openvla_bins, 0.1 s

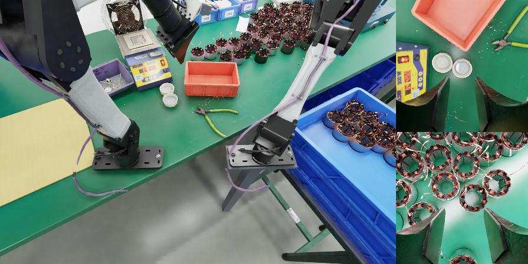R 503 -451 818, 3 -35 94, 100 3 -2, 54. L -60 -233 586, 37 27 89, 57 69 -44, 34. Camera 544, 2 -54 -84

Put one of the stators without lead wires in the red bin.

129 129 131 127 128 128 216 119 126 125 129 120 117 101
